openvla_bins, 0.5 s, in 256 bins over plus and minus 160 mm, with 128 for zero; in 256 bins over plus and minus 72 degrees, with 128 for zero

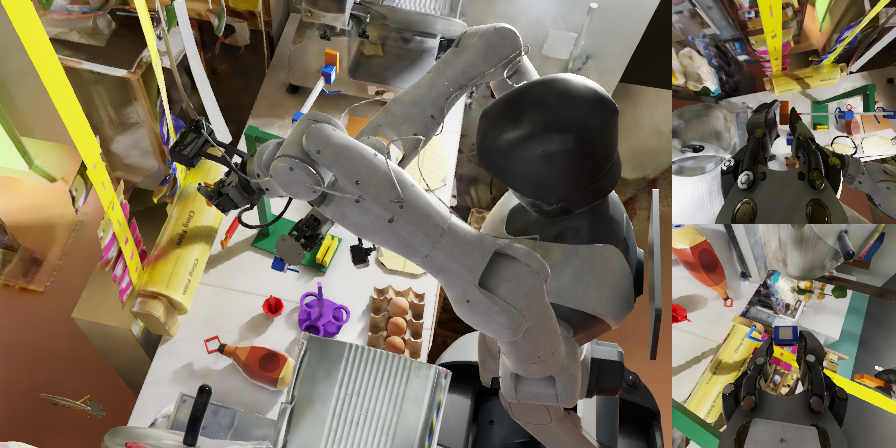R -92 66 1181, -65 76 -7, -10 -19 -98, 34. L -194 -50 1013, -65 16 74, 39 -77 51, 12. Camera 1335, 1 -55 -84

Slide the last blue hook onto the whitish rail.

83 137 84 103 124 136 42 128 128 128 128 128 128 0
